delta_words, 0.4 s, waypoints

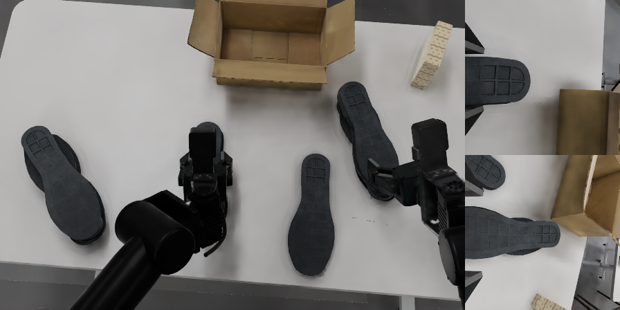R 290 982 371, -21 71 67, 96 0 29, 79. L -51 1062 400, -1 68 73, 100 1 1, 56. Camera 1094, 0 93 36, 100 0 0

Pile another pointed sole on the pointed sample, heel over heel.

R right 0 open 1 L right 2 tipaway 0 open 23
